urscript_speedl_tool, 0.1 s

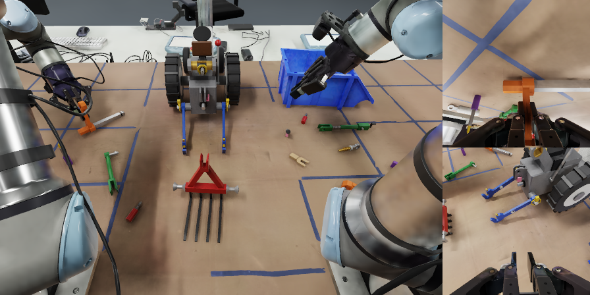R 196 354 568, -55 81 20, 33 -1 95, 18. L -429 504 652, 50 69 -52, 68 7 73, 11. Camera 562, 1 70 71, 100 -1 0

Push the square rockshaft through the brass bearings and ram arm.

speedl(in_tool([0.000, 0.000, 0.000, 0.00, 0.00, 0.00]), a=5) # right
rq_move(204) # right
speedl(in_tool([0.000, 0.000, 0.000, 0.00, 0.00, 0.00]), a=5) # left
rq_move(255) # left
